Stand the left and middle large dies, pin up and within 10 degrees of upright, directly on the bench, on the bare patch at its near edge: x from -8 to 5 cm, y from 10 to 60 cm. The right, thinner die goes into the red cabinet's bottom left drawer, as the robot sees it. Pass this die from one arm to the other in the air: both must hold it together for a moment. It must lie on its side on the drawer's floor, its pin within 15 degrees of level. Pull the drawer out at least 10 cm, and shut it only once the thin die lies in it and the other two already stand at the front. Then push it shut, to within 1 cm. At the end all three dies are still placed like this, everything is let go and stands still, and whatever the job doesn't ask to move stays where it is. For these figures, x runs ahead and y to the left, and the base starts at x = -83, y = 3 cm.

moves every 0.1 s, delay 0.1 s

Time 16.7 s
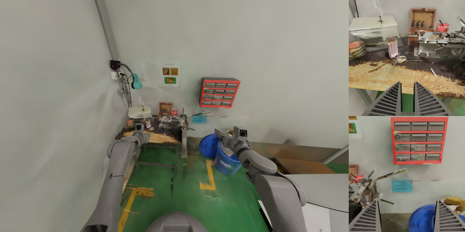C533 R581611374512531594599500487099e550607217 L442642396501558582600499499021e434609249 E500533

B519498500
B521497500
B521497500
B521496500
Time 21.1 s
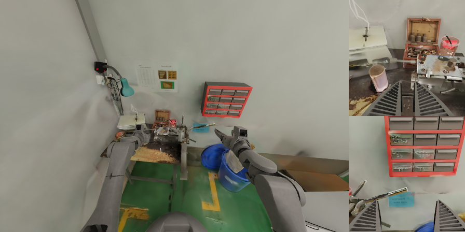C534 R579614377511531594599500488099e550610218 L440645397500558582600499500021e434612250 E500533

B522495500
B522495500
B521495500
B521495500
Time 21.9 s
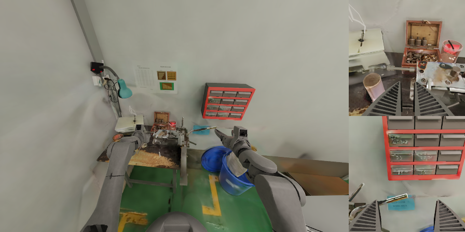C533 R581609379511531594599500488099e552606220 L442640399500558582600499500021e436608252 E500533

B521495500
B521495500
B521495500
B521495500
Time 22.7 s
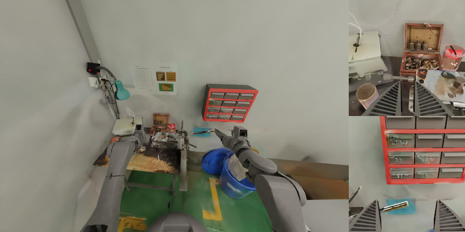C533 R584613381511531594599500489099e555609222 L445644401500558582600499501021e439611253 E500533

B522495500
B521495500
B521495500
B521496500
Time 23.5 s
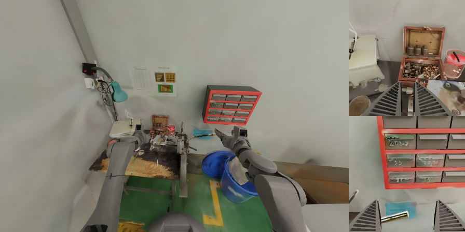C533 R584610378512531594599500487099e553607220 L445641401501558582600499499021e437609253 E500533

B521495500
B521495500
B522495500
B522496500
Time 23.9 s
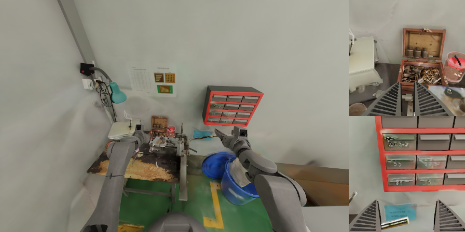C533 R585610377511531594599500489099e556607218 L446642397500558582600499501021e440609249 E500533

B522496500
B521496500
B521496500
B521495500
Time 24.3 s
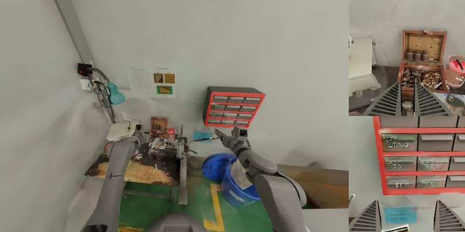C533 R584608379511531594599500488099e555605220 L445640400500558582600499500021e439607252 E500533

B521495500
B521495500
B521496500
B521496500
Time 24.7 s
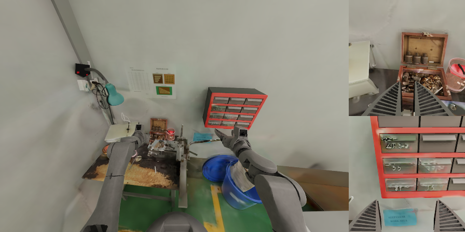C533 R581611378511531594599500489099e552607219 L442642397500558582600499501021e436609250 E500533

B521496500
B522496500
B522495500
B522495500
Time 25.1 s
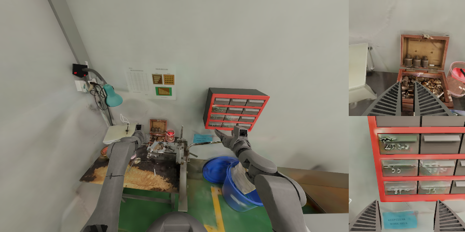C533 R583609376512531594599500487099e552606218 L444640398501558582600499499021e437608251 E500533

B521495500
B521495500
B521496500
B521496500
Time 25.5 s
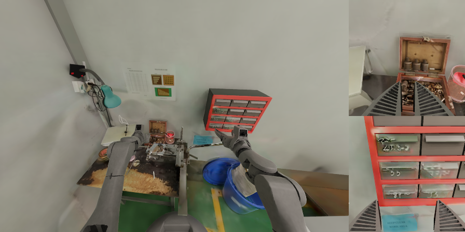C533 R582609375512531594599500488099e552606217 L443640397501558582600499500021e436608250 E500533

B521496500
B521496500
B521495500
B522495500
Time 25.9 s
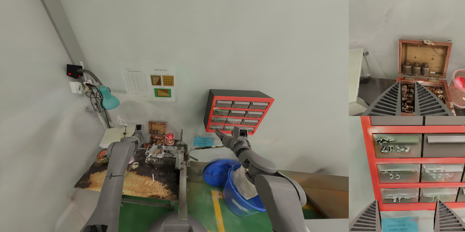C533 R577608378512531594599500488099e547604220 L438639400501558582600499500021e432606252 E500533

B522495500
B522496500
B522496500
B516496500
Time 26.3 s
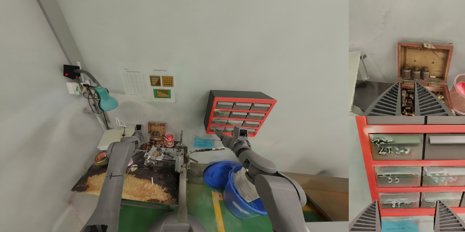C533 R577607374513531594599500486099e544604216 L439639398502558582600499498021e429606250 E500533

B511497500
B506497500
hold
hold
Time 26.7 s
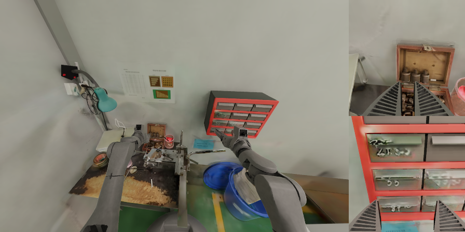C532 R581608382511531594599500488099e551605223 L442640402500558582600499500021e435607255 E500533

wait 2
L500504507501501500500
L499507513
L498512526502503500500
L498516536503505500500
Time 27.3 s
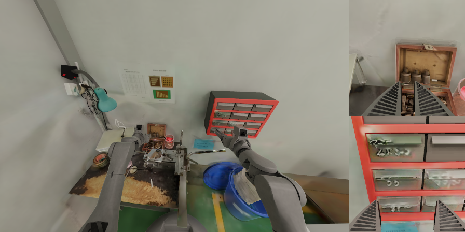C532 R580608381511531594599500488099e551605223 L442643407502557582600499498021e433606258 E500533

L496518540503505500500
L496518541503504500500
L496514536503504500500
L499510530502504500500
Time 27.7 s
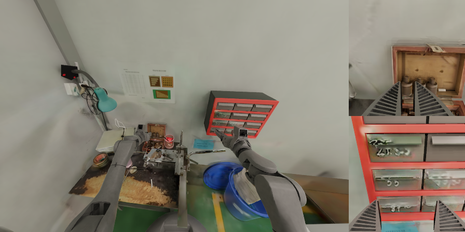C532 R580608381511531594599500488099e551605223 L440652422508554584600499491021e429603267 E500533

L500504517
L501498507
L503498502
L503499501
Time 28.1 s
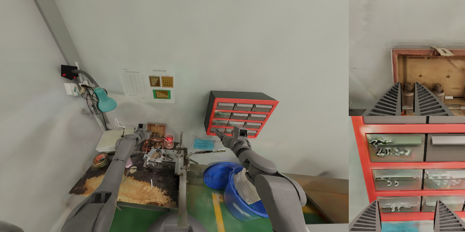C532 R580608381511531594599500488099e551605223 L439653426509554584599500490021e428601272 E500533

L503499501
L503499501
L503499501
L502499500
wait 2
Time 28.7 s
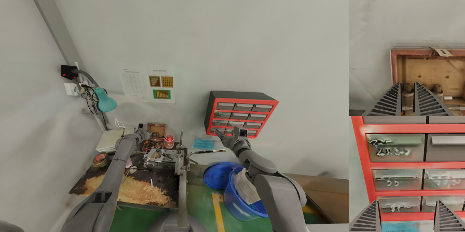C532 R580608381511531594599500488099e551605223 L439653427509554584599499490021e428600273 E500533

L501504505
L502507509
L502512515
L502514519
L501511515
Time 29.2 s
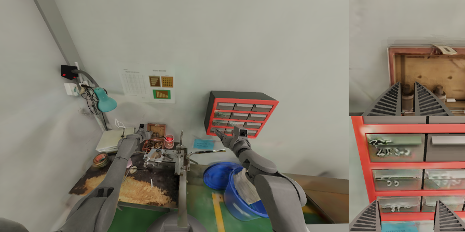C532 R580608381511531594599500488099e551605223 L440658431510554584599499489021e428599276 E500533

L500506509
L499504505
L499503503
L499501501501500501479
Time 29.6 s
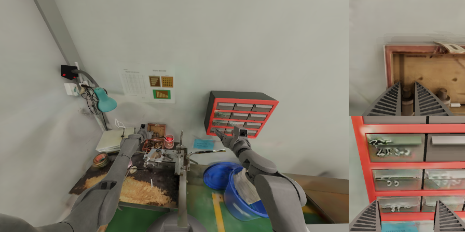C532 R580608381511531594599500488099e551605223 L441660434510554584599498489021e429597280 E500533

L499500500501500501479
L498501500500499501488
L498501500500499500488
L498501500500500500488
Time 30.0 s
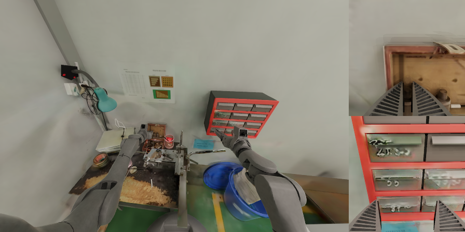C532 R580608381511531594599500488099e551605223 L441660434510553584599499489013e429597280 E500533

L498501500
L498501500
L498501499
L498501499
L498501500
L498501500
L498501500
L498501499
L498501499
L498501500
L498501499
L498501499
L498501500
L498498499
L498495498
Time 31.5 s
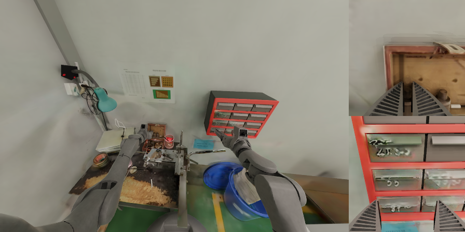C532 R580608381511531594599500488099e551605223 L441660434510553584599498489013e429598279 E500533

L497487492
L496480486
L495474478
L494472471
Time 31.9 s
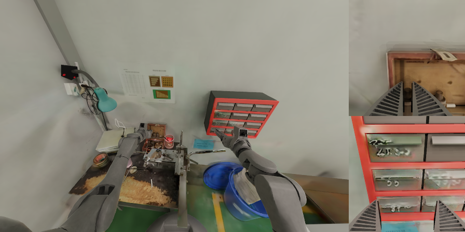C532 R580608382511531594599500488099e551605223 L440652429510553584599499489013e428600274 E500533

L491473464
L489474459
L489480463
L491484469
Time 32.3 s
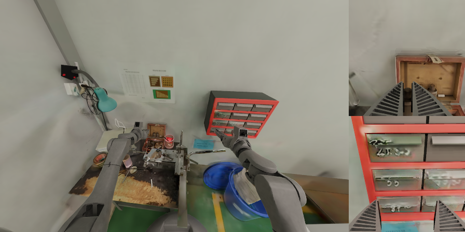C532 R580608381511531594599500488099e551605223 L437641415510553584599499489013e426603263 E500533

L494492482
L497498494
L498501499
L498500499
